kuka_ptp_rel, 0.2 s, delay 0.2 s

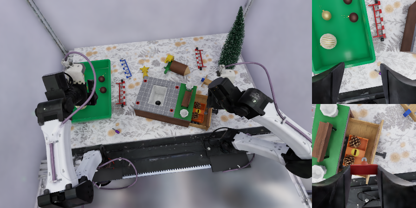R joints 42 46 56 -67 30 40, 171 -235 200, 69 -6 -72, -11 -99 -3, 42. L joints 6 51 65 -57 13 11, 233 303 250, 73 -14 -66, -18 -98 1, 63. Camera -167 44 881, 46 -3 -89, -11 -99 -2

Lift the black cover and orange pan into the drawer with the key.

R: PTP_REL {A1 -3.12, A2 -2.00, A3 -0.41, A4 0.05, A5 -1.91, A6 -2.82}
R: GRIP(0.0)
L: GRIP(64.1)
